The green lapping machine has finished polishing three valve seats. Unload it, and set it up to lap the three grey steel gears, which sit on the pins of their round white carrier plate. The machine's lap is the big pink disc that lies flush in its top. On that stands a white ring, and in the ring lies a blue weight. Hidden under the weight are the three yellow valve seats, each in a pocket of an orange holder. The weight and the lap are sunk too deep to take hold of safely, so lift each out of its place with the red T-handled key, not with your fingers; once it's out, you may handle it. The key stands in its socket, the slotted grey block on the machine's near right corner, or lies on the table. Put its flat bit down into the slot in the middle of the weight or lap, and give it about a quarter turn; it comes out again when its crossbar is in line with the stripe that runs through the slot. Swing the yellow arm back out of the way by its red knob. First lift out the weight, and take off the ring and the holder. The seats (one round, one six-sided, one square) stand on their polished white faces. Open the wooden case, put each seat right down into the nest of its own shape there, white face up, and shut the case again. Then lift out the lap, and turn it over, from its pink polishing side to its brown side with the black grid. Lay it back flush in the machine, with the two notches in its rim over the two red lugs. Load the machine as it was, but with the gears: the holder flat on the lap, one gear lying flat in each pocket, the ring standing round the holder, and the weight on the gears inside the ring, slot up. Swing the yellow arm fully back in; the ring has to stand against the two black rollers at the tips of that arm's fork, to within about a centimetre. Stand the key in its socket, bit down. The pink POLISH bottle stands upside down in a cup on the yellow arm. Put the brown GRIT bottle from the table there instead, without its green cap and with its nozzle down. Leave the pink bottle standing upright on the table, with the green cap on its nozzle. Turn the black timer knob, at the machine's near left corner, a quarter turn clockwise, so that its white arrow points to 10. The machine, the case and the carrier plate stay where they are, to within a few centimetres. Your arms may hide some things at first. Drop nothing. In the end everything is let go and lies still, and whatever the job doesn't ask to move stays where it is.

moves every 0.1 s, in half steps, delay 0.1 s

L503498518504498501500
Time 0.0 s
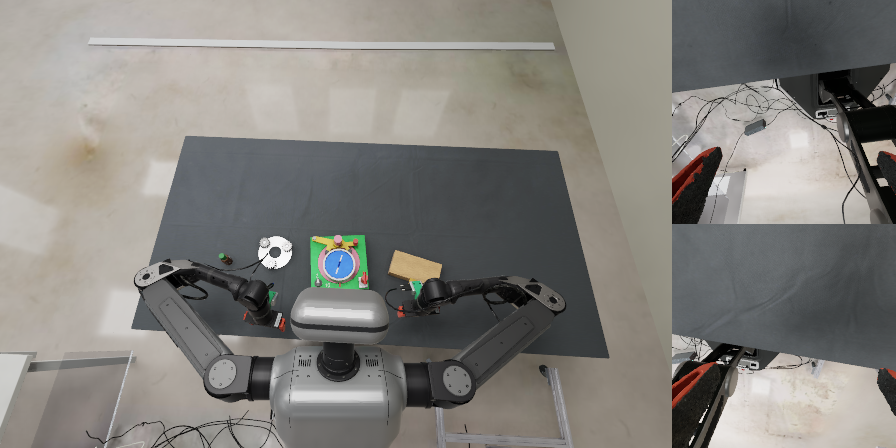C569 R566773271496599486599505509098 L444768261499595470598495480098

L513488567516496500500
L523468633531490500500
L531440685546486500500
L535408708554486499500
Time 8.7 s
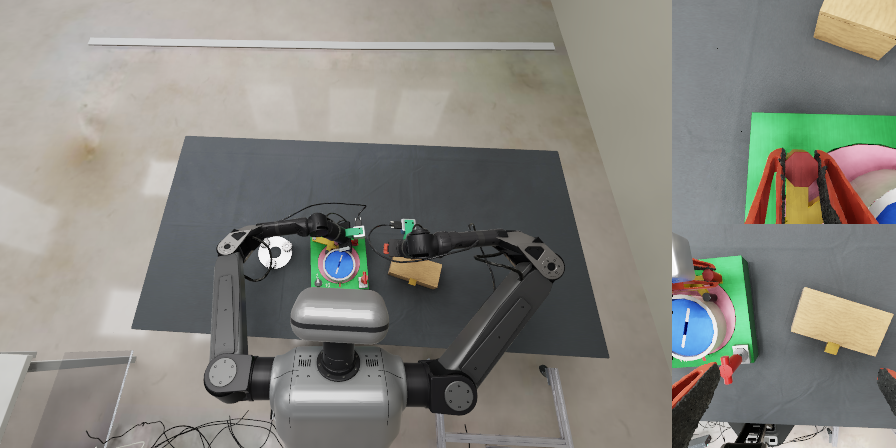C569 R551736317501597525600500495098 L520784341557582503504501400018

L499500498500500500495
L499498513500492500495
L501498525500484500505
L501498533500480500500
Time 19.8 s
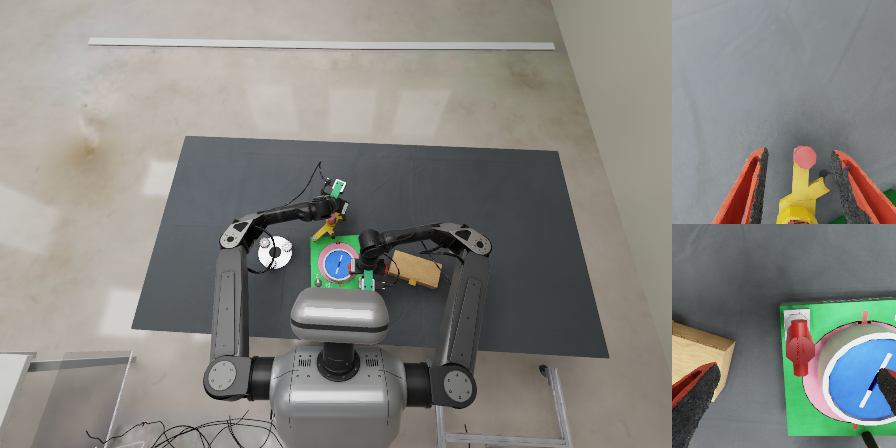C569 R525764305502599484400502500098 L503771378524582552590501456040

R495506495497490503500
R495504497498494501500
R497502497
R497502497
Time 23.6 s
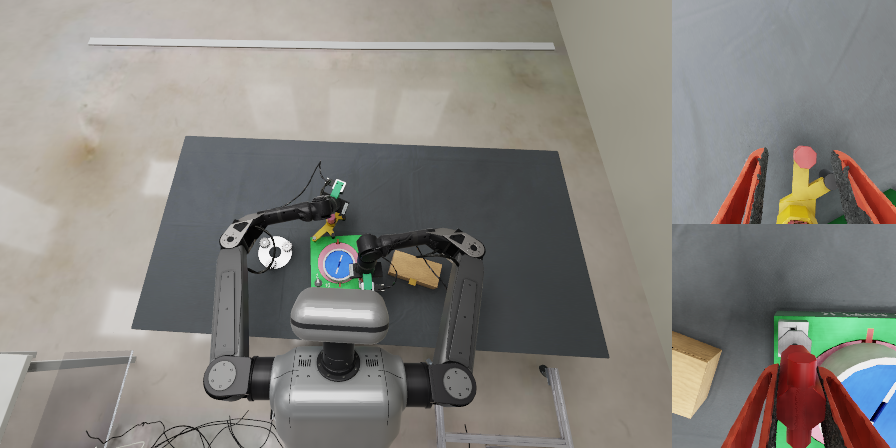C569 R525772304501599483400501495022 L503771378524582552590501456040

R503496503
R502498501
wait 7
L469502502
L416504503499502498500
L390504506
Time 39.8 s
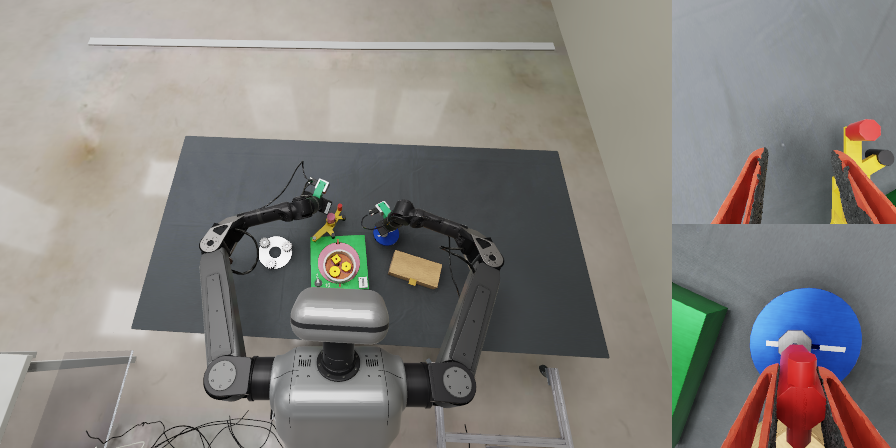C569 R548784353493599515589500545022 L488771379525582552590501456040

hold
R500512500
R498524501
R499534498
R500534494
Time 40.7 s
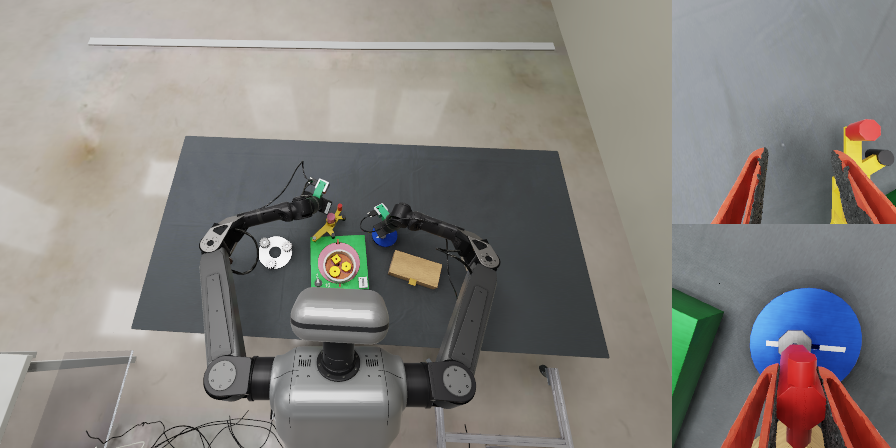C569 R548789353493598516589499546023 L488771379525582552590501456040

R501506498500500500516
R502510493
R506514490
R506514490
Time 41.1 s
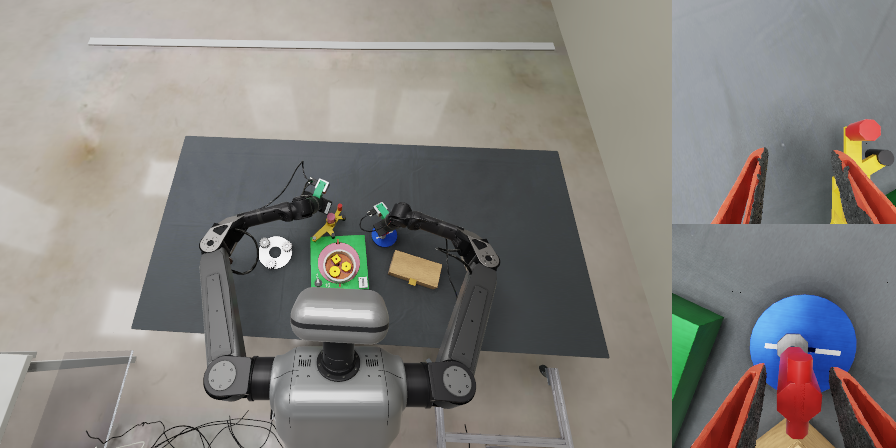C569 R547788355493598517589498546040 L488771379525582552590501456040

R504512491
R504498493
R504482493496502499500
R505470495
R507464502
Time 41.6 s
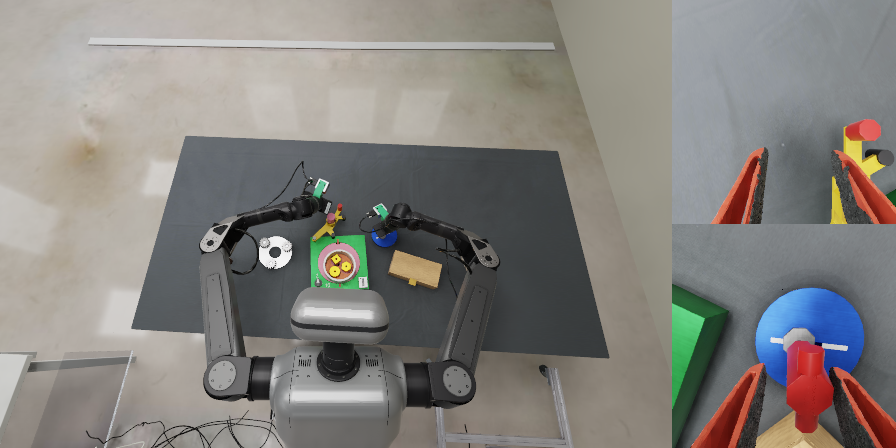C569 R547787353492599515588500547040 L488771379525582552590501456040

R507474504
R507474504502502499520
R506472500500502500520
R504466501500500500512
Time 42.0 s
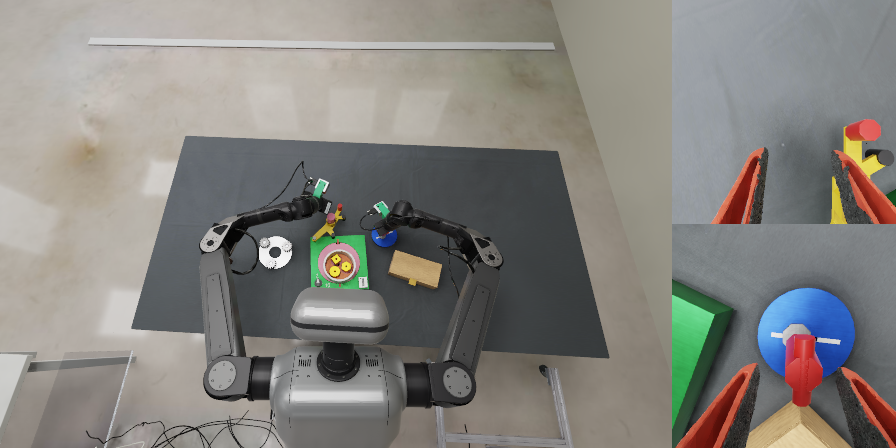C569 R547782353492599515588500547058 L488771379525582552590501456040

R505464503
R505470503
R505482505
R505492503
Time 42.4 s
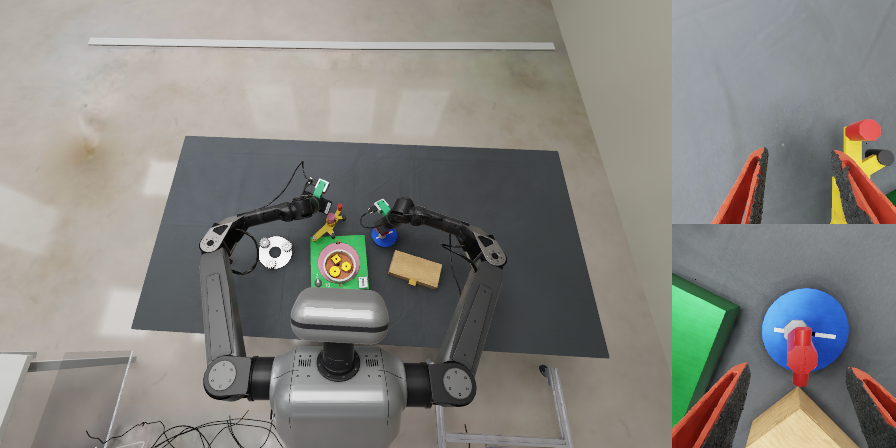C569 R547778353492598515588500547060 L488771379525582552590501456040

R506498500
R506498500
R506498500
R504498501
R504498501
hold
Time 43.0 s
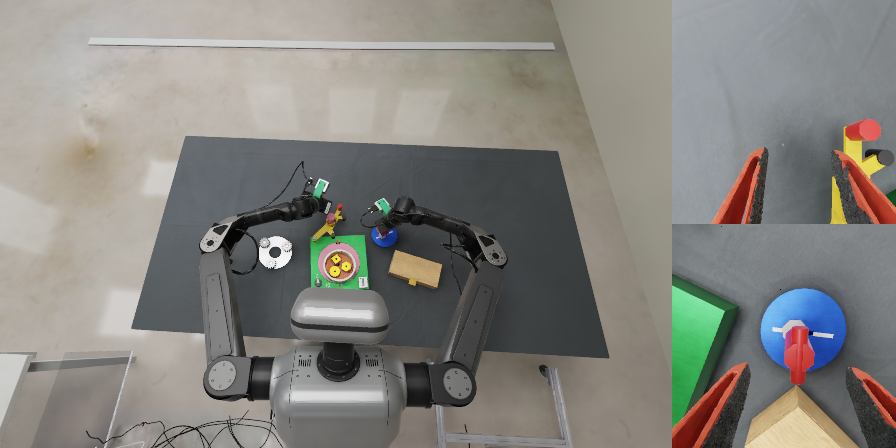C569 R547777353492598515588500547060 L488771379525582552590501456040

hold
hold
hold
L511470478499510502500
L525420435497528505500
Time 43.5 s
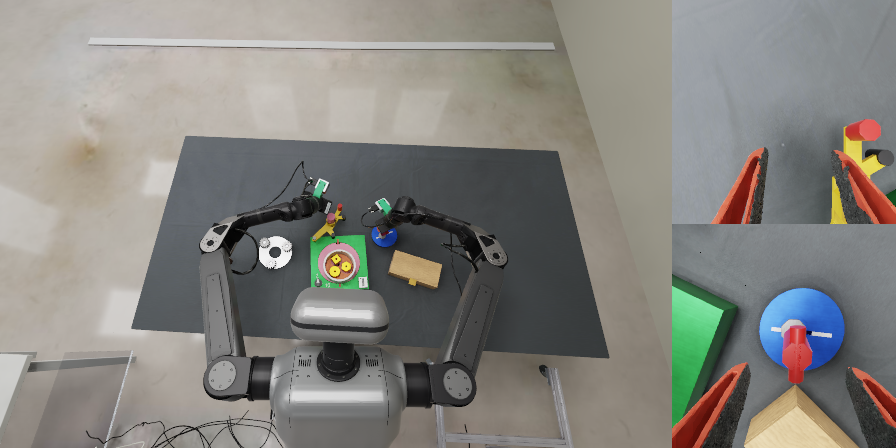C569 R548777353492598515588499547060 L489771377526583550589500454040

L525400420497532505500
L504432462501516504500
L488480495
L489506499
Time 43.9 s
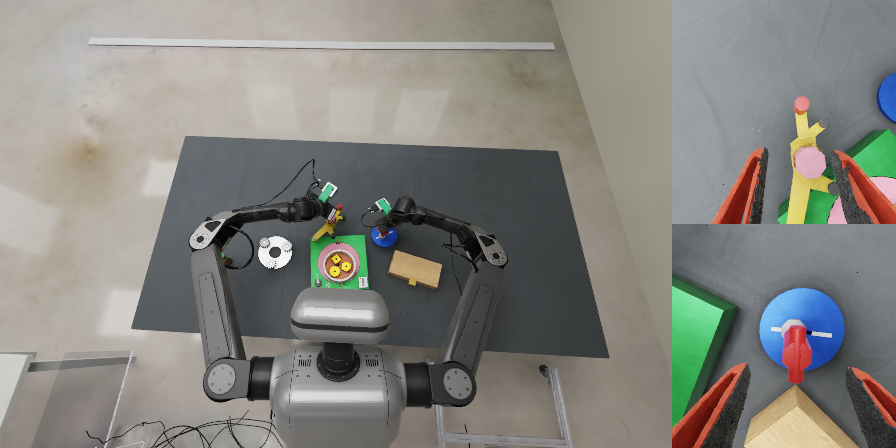C569 R548777353492599515588499547060 L493758367531584545581502441040

L492504500
L492502502
L494502502
hold
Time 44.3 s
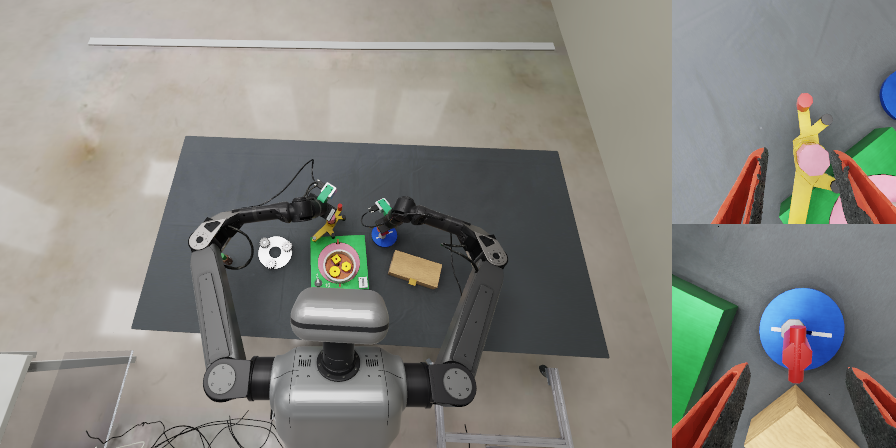C569 R548777353492599515588499547060 L493758367531584545581502442040

L503514481499510502500
L512546432497532505500
L524580371493554506500
L528592332492566502500
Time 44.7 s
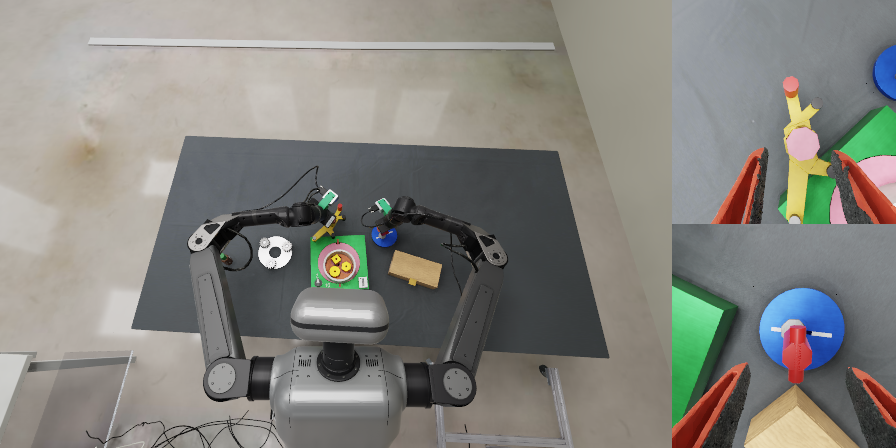C569 R548777353492599515588499547060 L494763358534586539571504430040

L523576336493564498500
L511544385497542497500
L503516451499516498500
L502498493
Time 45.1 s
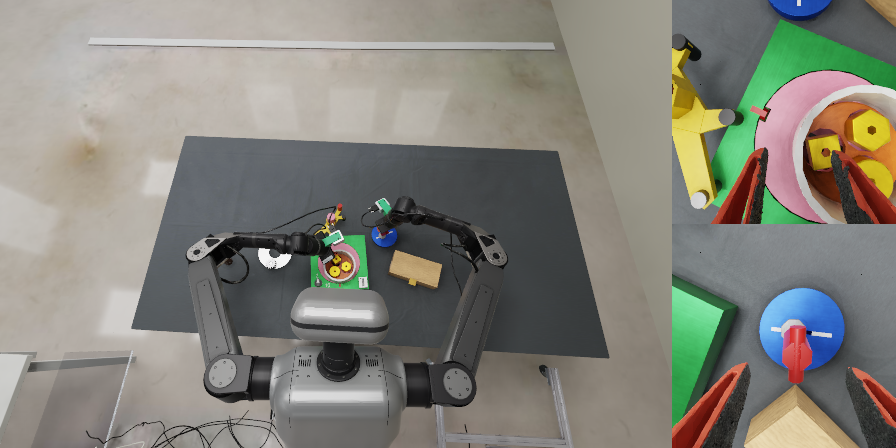C569 R548777353492599515588499547060 L498777331545587521542500409040

L501496504
L501496504
L501496504
L501496504
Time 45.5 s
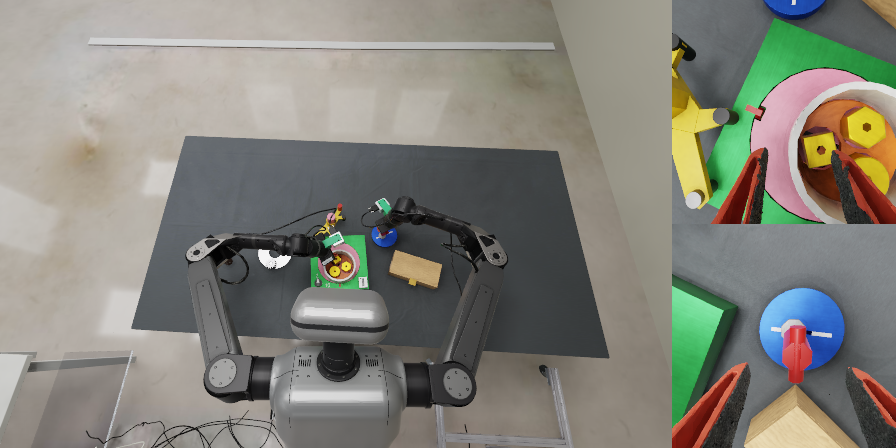C569 R548777353492599515588499547060 L498777331545587521541500409040

hold
hold
hold
hold
L500512500500500500486
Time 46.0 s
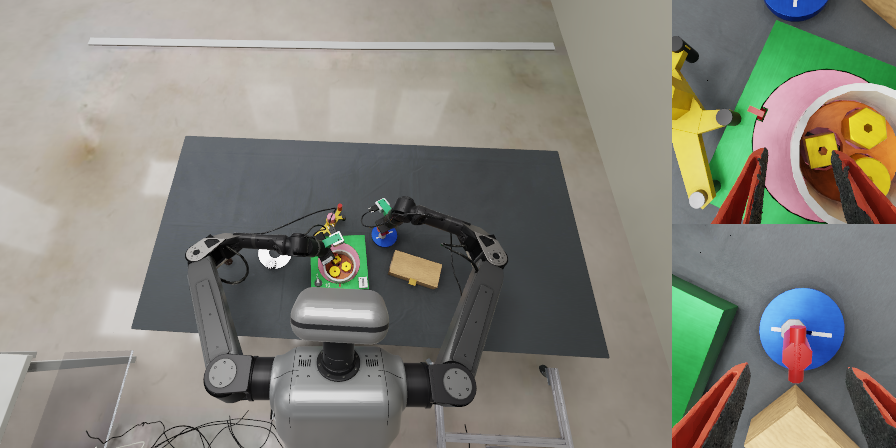C569 R548777353492599515588499547060 L498777331545587521541501409040

L500524500498500501486
L498528501498500501491
L499532498
L499532498
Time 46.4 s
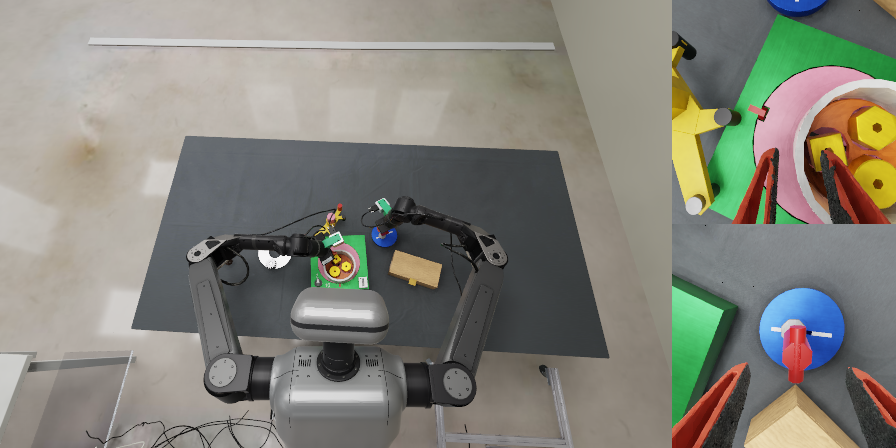C569 R548777353492599515588499547060 L497780332545587522541501409026

L499528498
L501528498
L502528499
L501526498
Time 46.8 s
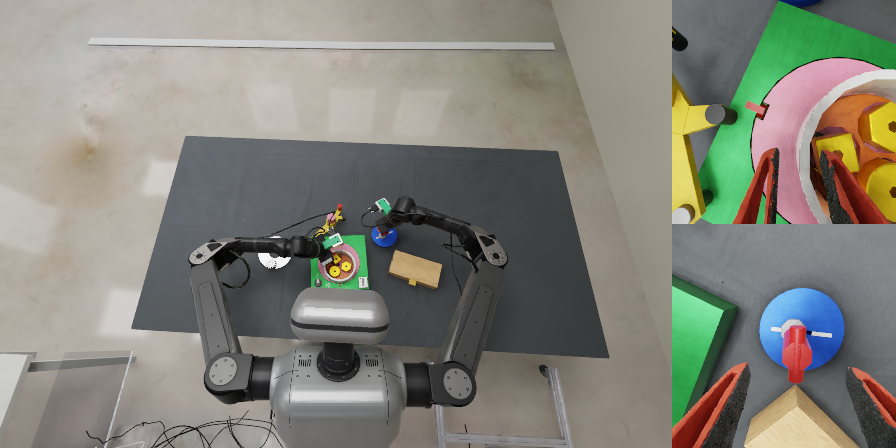C569 R548777353492599515588499547060 L497785332545587522541502409026

L501518498
L502512499
L501508498498498499474
L503504497498498499474
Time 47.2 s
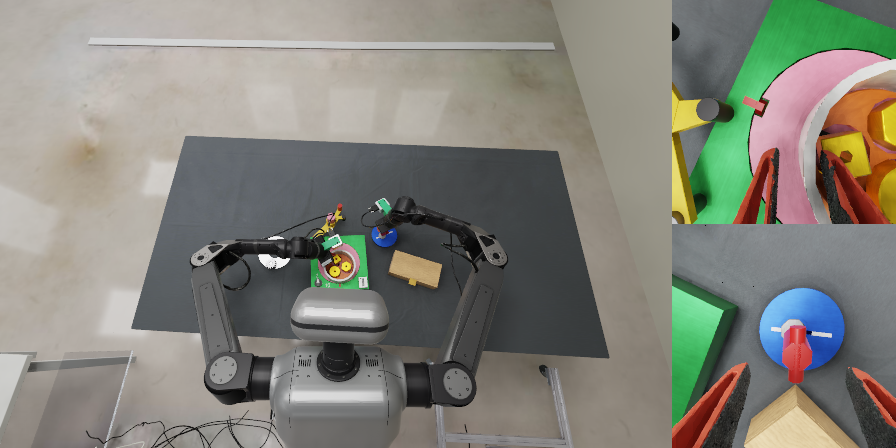C569 R548777353492599515588499547060 L497788332545587521541501409013

L501504498500500500487
L501502498500500500493
L501502498500500500493
L501502498500500500493
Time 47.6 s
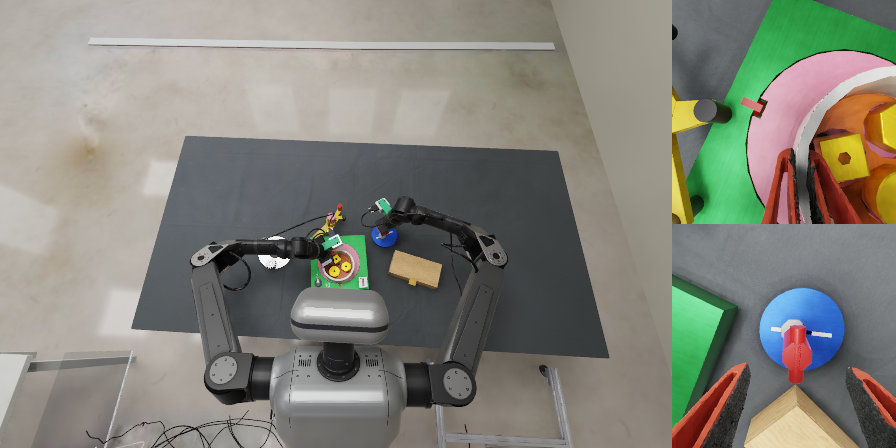C569 R548777353492599515588499547060 L497788332545587521542501409007

L498498499
L496492499499498502493
L498486499
L499480498
L500470500
L500464500
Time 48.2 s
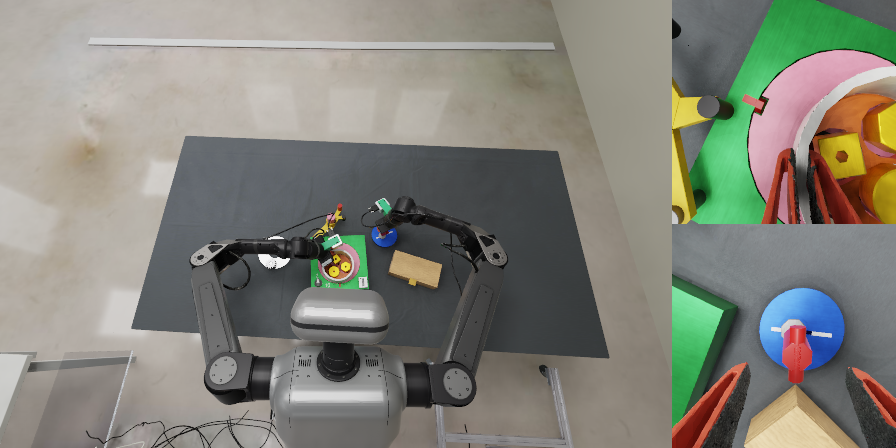C569 R548777353492599515588499547060 L496786332544587521543501410007

L502470501
L502470499
L502468499
L502462499
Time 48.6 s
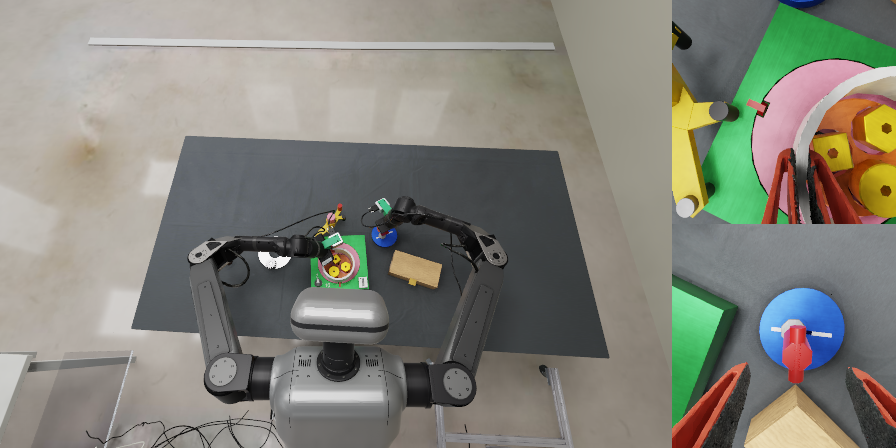C569 R548777353492599515588499547060 L497781332544587521542501409007

L501470502
L498482501
L498492501
L498494499
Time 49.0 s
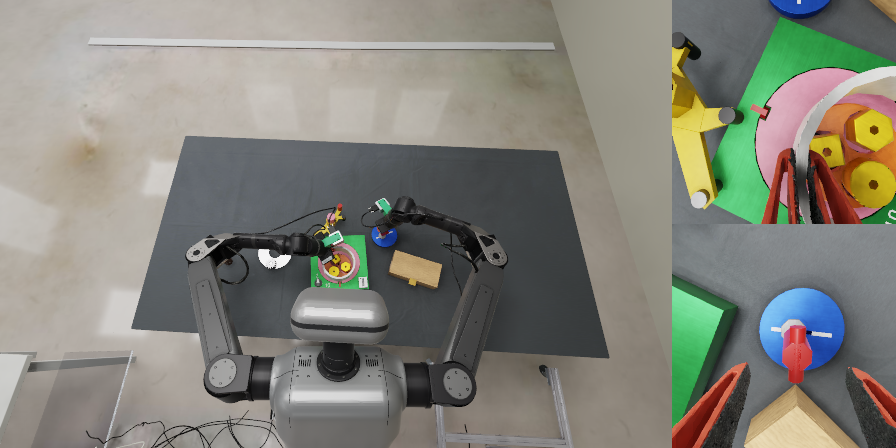C569 R548777353492599515588499547060 L497777332544587521542501409007

L498494501
L498494501
L498494501
L498496501
hold
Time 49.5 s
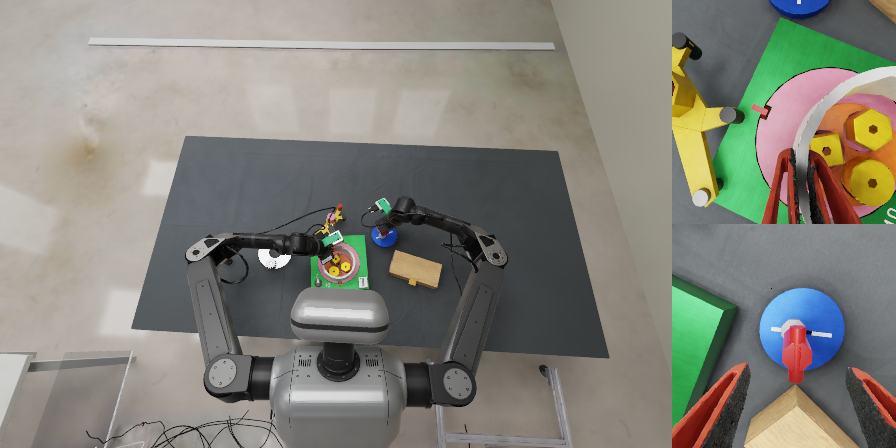C569 R548777353492599515588499547060 L497777332544587521542501409007

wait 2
L487496499
L457492493
L413484487500502500493
L380476480
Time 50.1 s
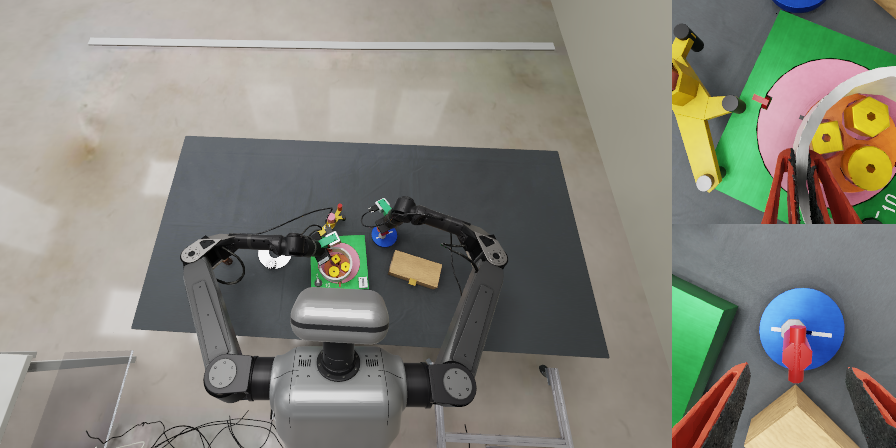C569 R548777353492599515588499547060 L492776330544587520541501409007

L361468472
L365466461499496498493
L381466454501496496493
L407472457501496496493
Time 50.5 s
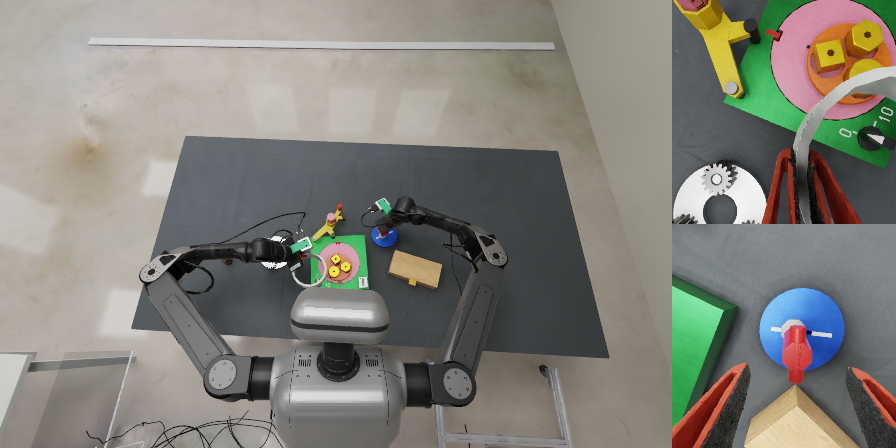C569 R548777353492599515588499547060 L466769322545587520540500408007

L440482471
L474492489
L496496499
L504498499
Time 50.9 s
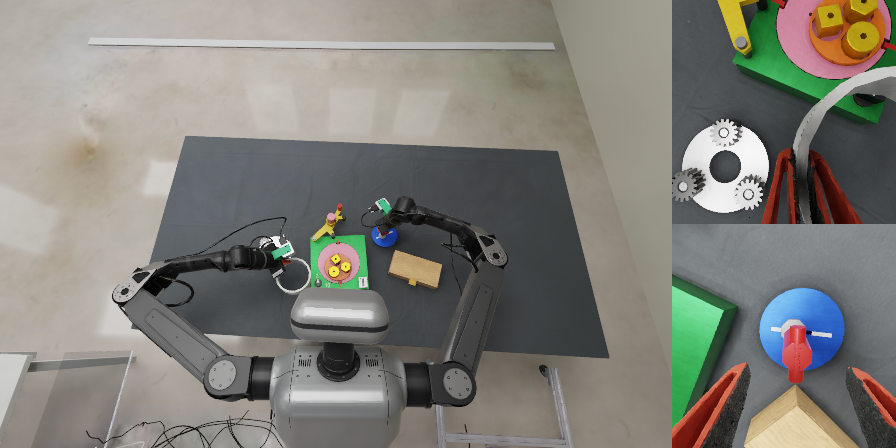C569 R548777353492599515588499547060 L458767318545587521542500409007

L504498501
L506500500
L504500501
hold
L496516499
L480556495499498498493
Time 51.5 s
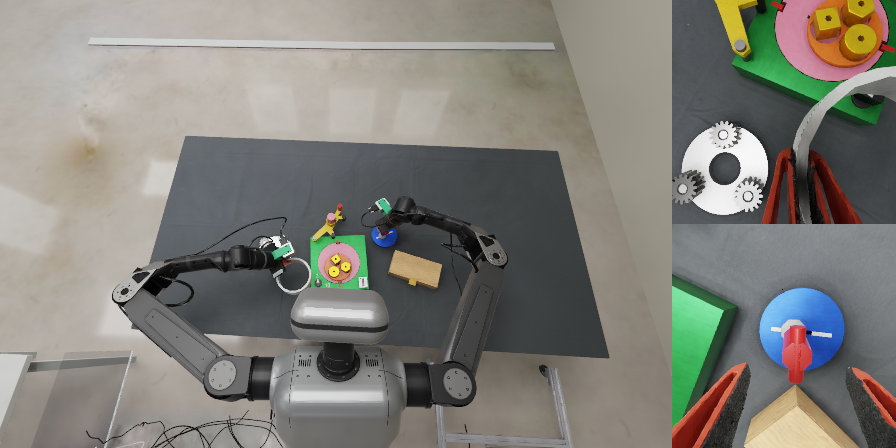C569 R548777353492599515588499547060 L459767318546586521541500409007

L456604485
L431636467499494502493
L426630456500496506493
L443592460498498507493
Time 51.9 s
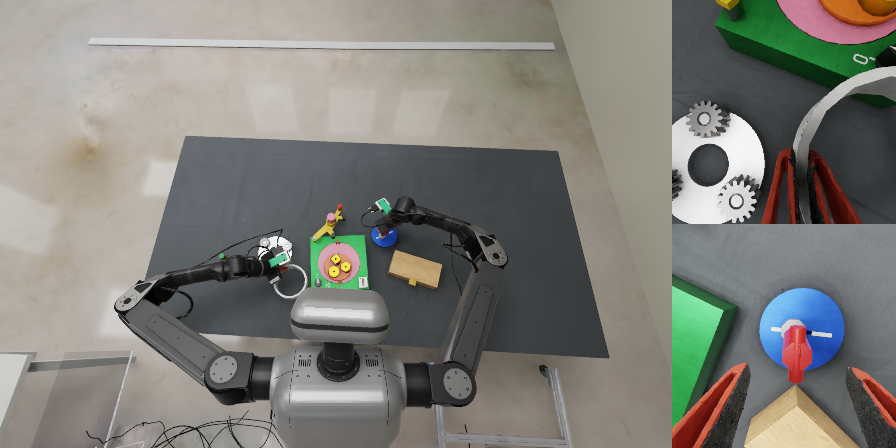C569 R548777353492599515588499547060 L450789313546586522541501409007

L471542479
L491510496
hold
L496502501
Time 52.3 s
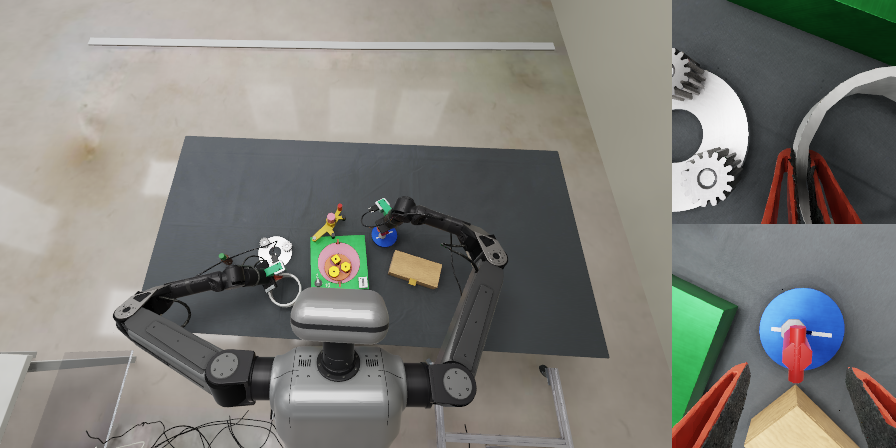C569 R548777353492599515588499547060 L447794311545587521541501409007

L496502501
L496502501
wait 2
L500514500
L500524500
L501532498
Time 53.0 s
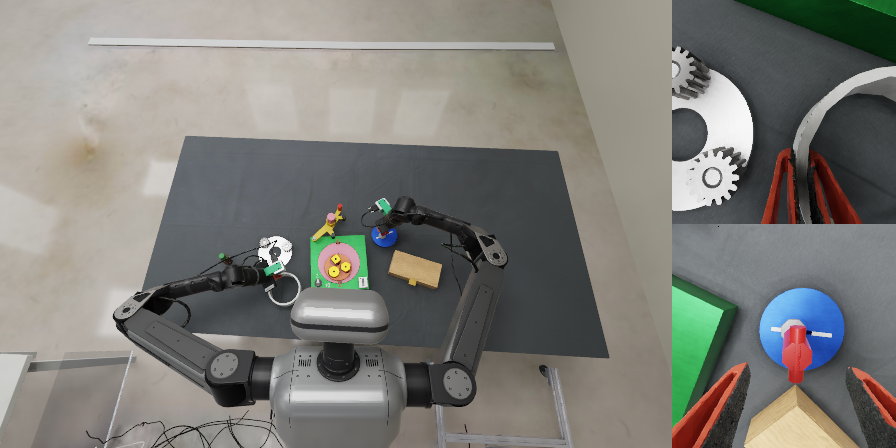C569 R548777353492599515588499547060 L446795311544587522542501409007

L506522498
L510512497
L510506499
L506504500499500498517
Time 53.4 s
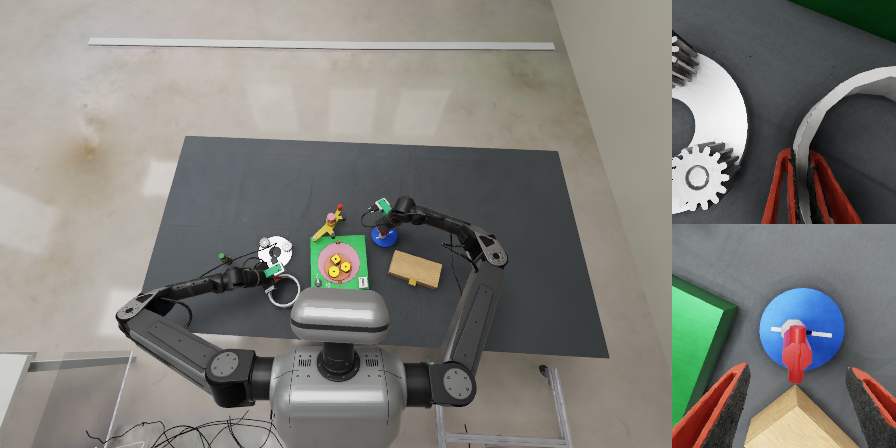C569 R548777353492599515588499547060 L445799311544587522542501409007

L506502500499500498517
L506500498499502498514
L504502499
hold
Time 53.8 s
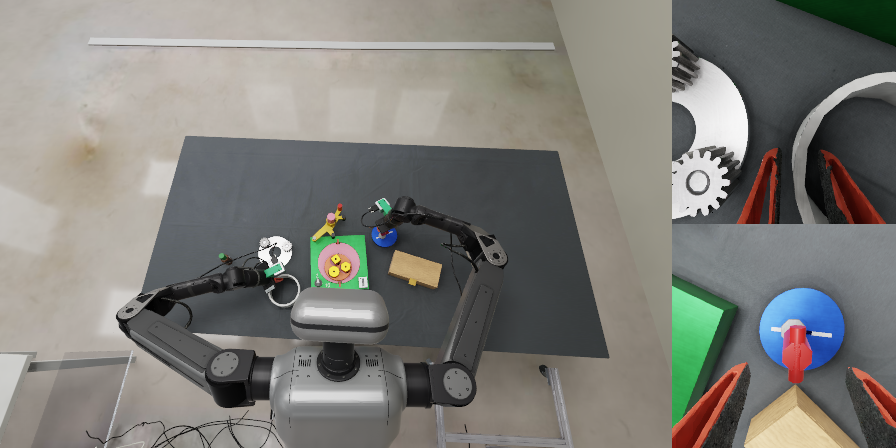C569 R548777353492599515588499547060 L445799311545587522542501409023

hold
hold
L499488498
L499476496499500502500
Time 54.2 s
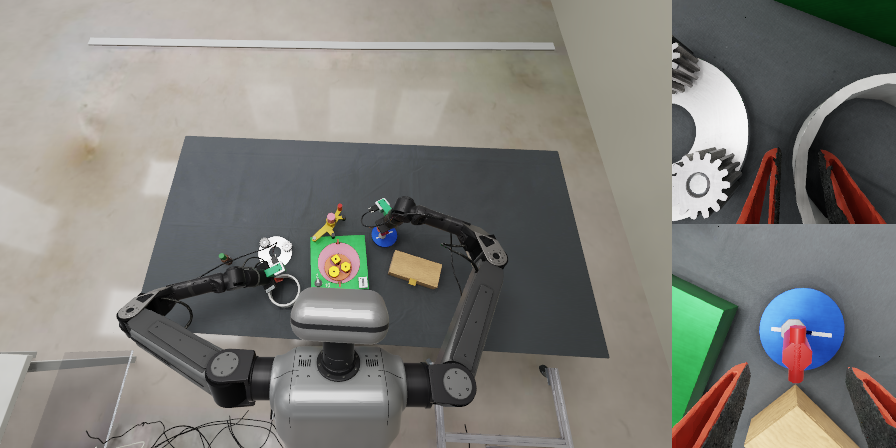C569 R548777353492599515588499547060 L446799311545587521542501409023

L499480496
L498478499
L495474497
L494470500
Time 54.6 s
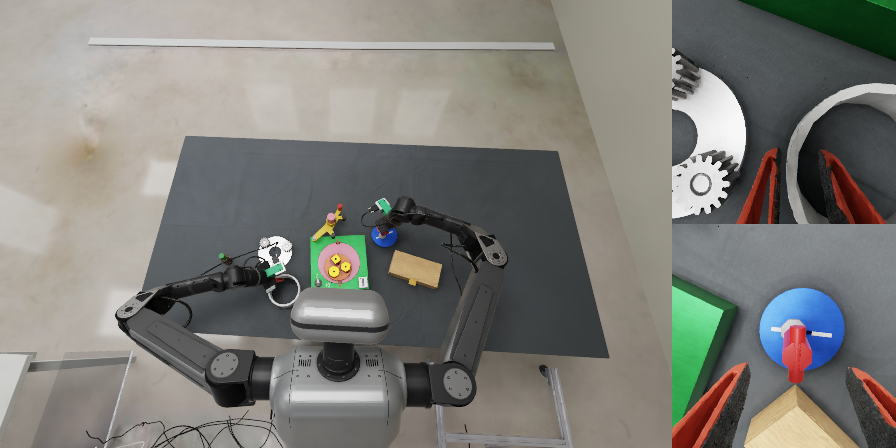C569 R548777353492599515588499547060 L447794311545587521541501409023

L494470500500498500536
L494470500500498500536
L494468500500498500524
L494472500500498500506
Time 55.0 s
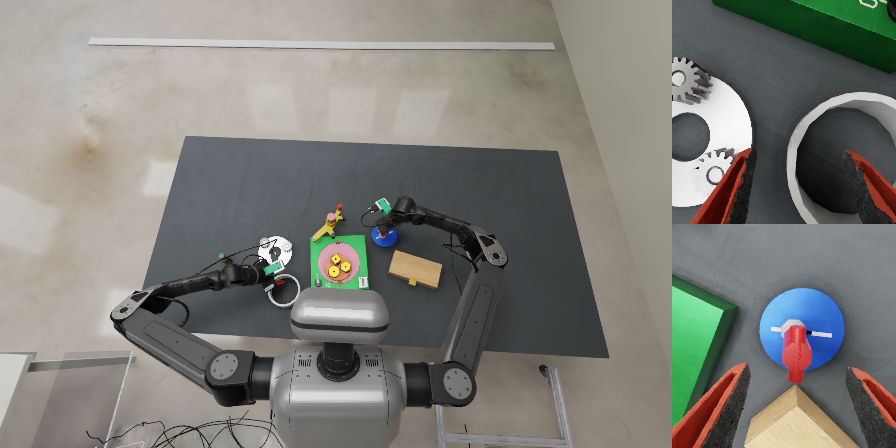C569 R548777353492599515588499547060 L447789311545587521541500409059

L494484500
L493494498
L495498497
L495498497
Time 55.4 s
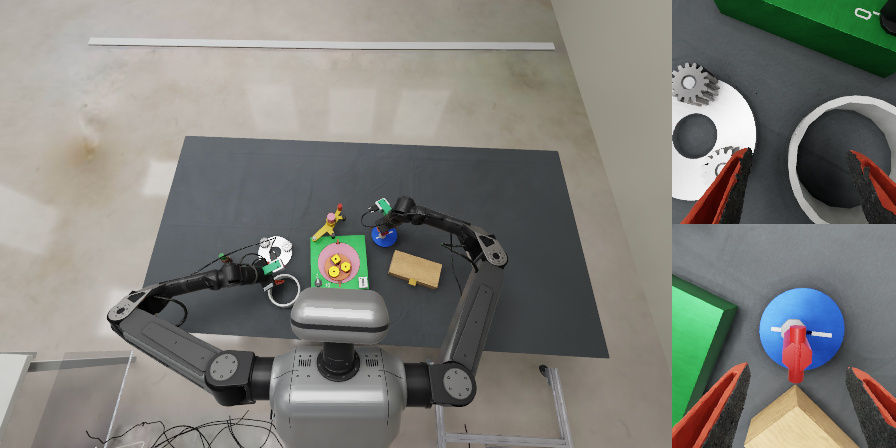C569 R548777353492599515588499547060 L447787311545586521542501409059

L495498497
L495498497
L496500499
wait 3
R500500500500500500460
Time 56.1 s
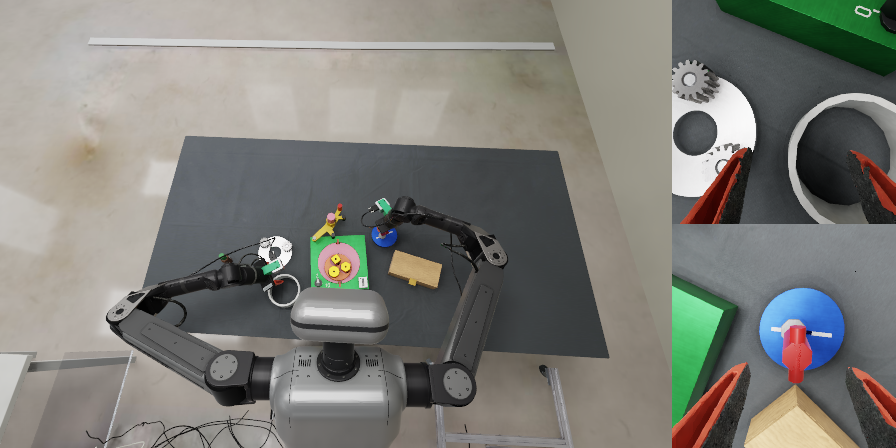C569 R548777353492599515588499547060 L446787311545587521542501409059

R500500500500500500460
R500500500500500500460
R500500500500500500473
R500500500500500500487
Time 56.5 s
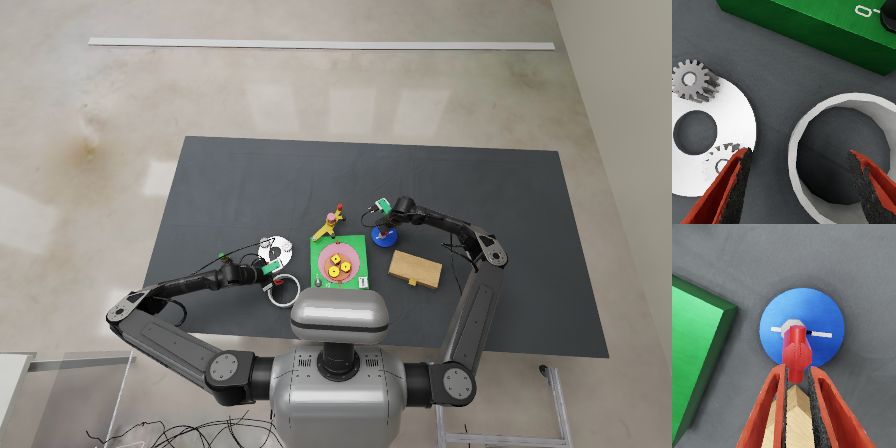C569 R548777353492599515588499547007 L446787311545587521542500409059

hold
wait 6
R500476500
R499430498
R498410501
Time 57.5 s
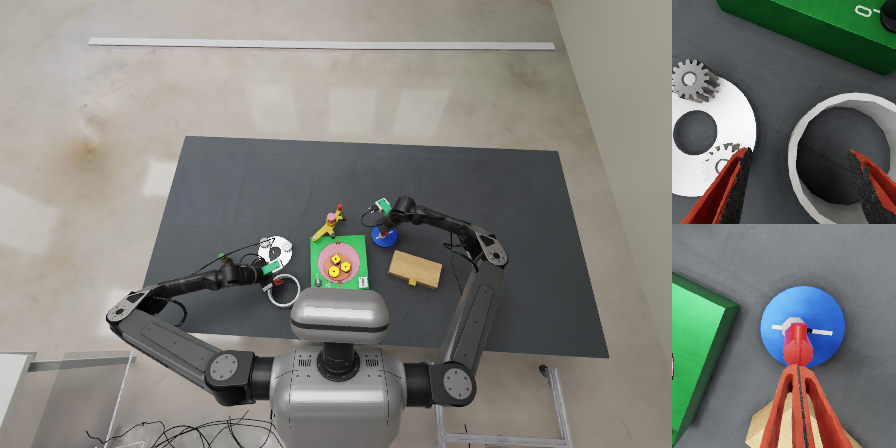C569 R547775352492599514588500547000 L446787311545587521542500409059

R500434508
R502472508
R502496499
hold
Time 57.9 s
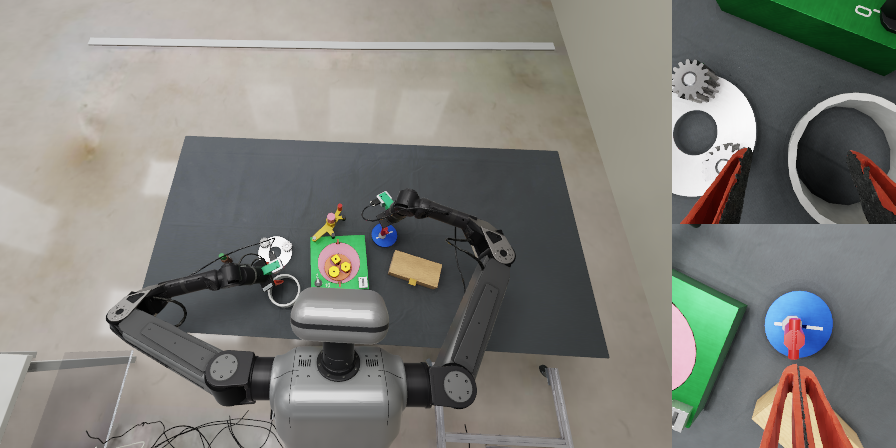C569 R547764353492598516588499547000 L446787311545587521542500409059

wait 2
R504506499
R508514500506502498500
R517526501513502496500
R522536498518502497500
R528544494523504500500
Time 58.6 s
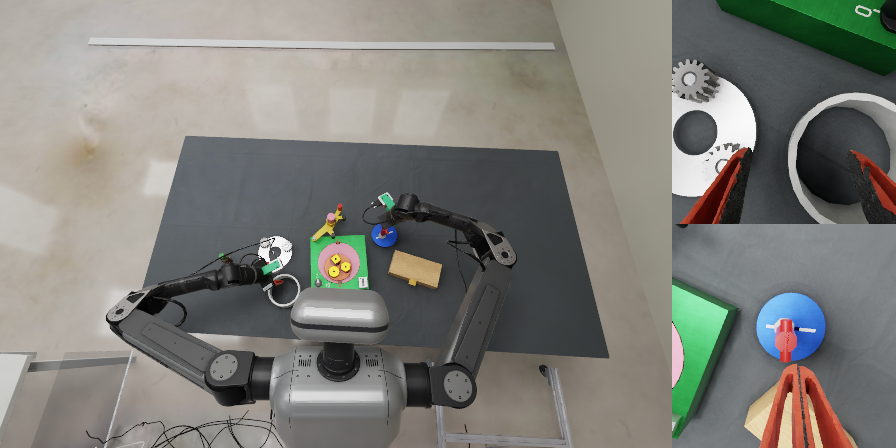C569 R549767354495597523589494546000 L446787311545587521542500409059

R529544492527502501500
R527542484528500503500
R523536479529500506500
R518530474530500510500
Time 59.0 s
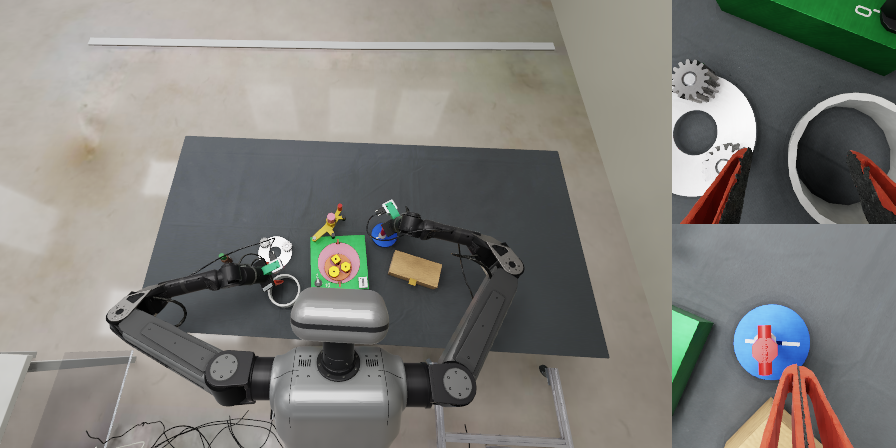C569 R553773354494590542589486543000 L446787311545587521542500409059

R514520467528498511500
R508512462526498511500
R502504464524498512500
R501502466520496511500
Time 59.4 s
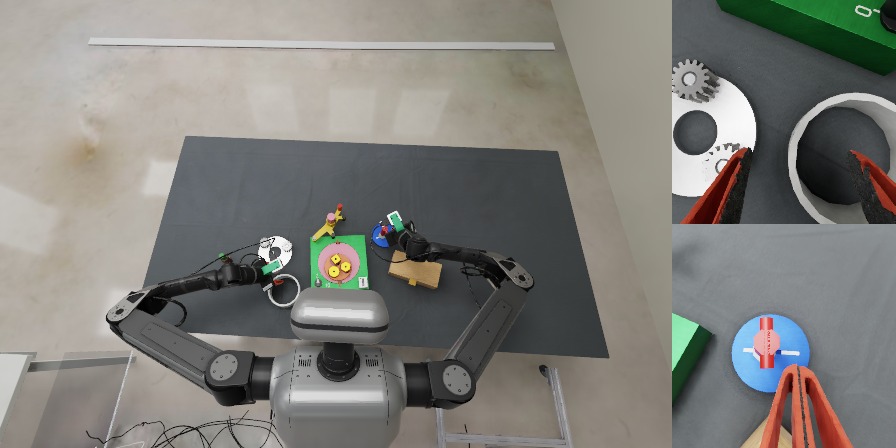C569 R554774349486577563590484540000 L446787311545587521542500409059

R500500471513496509500
R502502479506498507500
R501502489
R501502498
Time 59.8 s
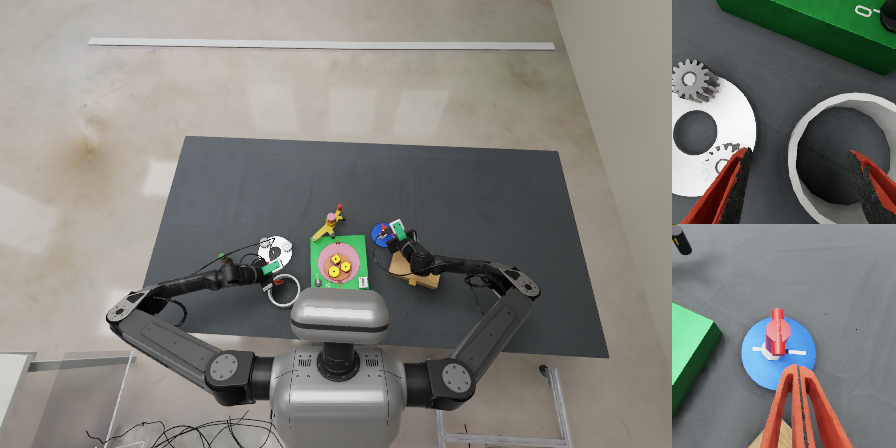C569 R554774345482572567590485540000 L446787311545587521542500409059

R498502501
hold
hold
R504508493
R518524476501502504500
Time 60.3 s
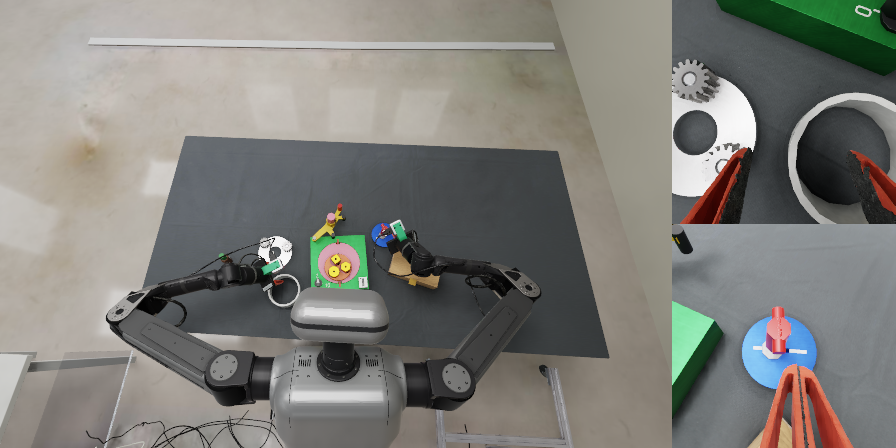C569 R554774345481572567590485541000 L446787311545587521542500409059

R540548449500504508500
R562572418497506511500
R581584388495506512500
R588582361494504508500
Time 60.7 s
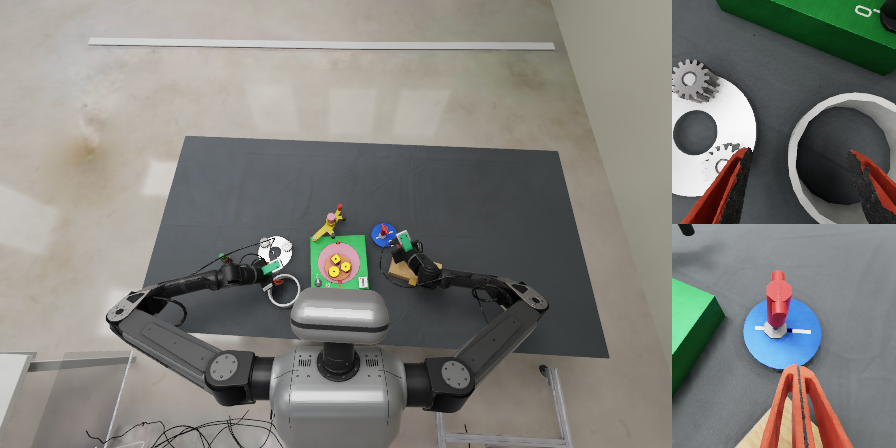C569 R561782334475567570591492540000 L446787311545587521542500409059

R589572342491502505500
R580556334488498503500
R569540339488496501500
R557526355487494499500
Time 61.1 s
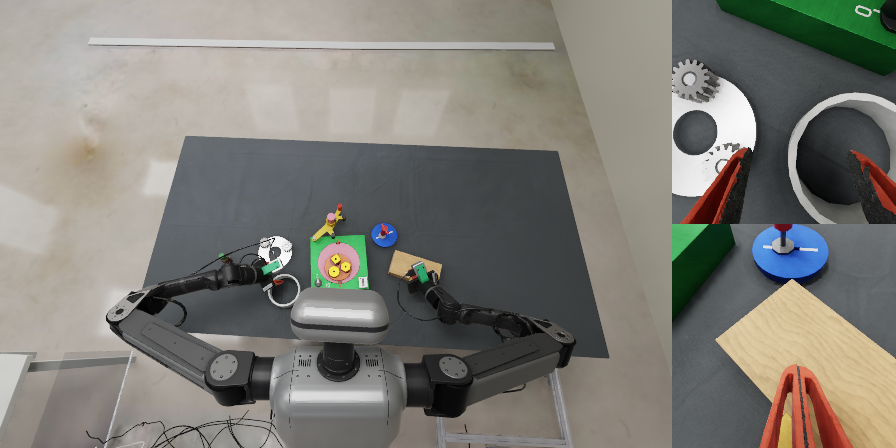C569 R572791306470567568591498542000 L446787311545587521542500409059

R542514382487494497500
R528508422489496497500
R516504462493498498500
R507502488
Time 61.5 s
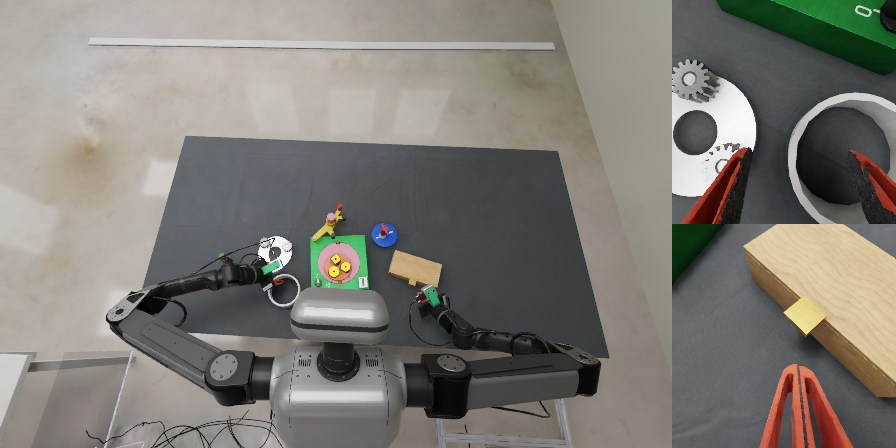C569 R577792291468571563589500546000 L446787311545587521542500409059

hold
hold
hold
R494520514
R483556544499502498500
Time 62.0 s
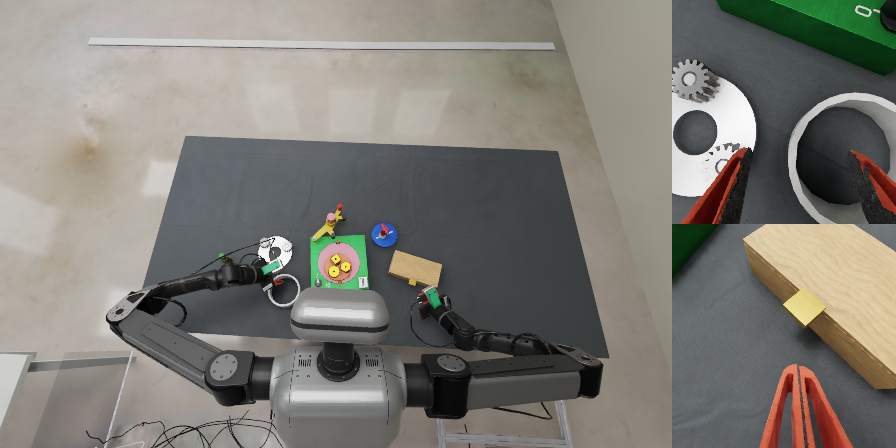C569 R578793291468571562589500545000 L446787311545587521542500409059

R475568559
R468538542
R476508519
R491498507
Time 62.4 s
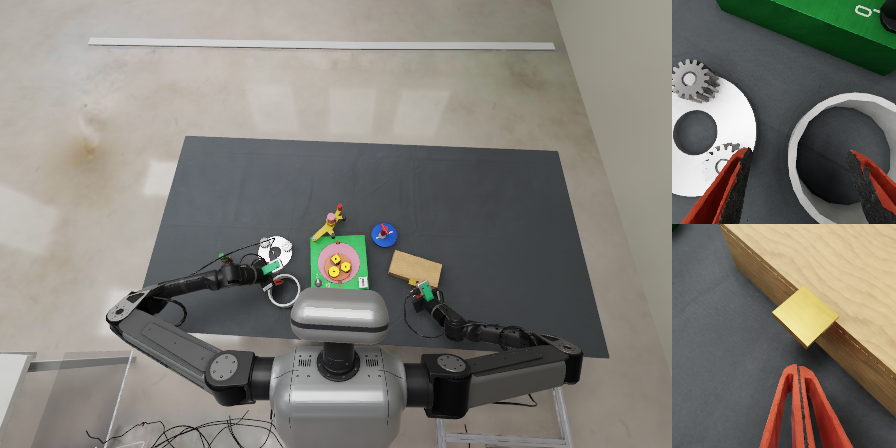C569 R575802297469572562589500545000 L446787311545587521542500409059

R497498505
R499500504
R499500504
R499500504
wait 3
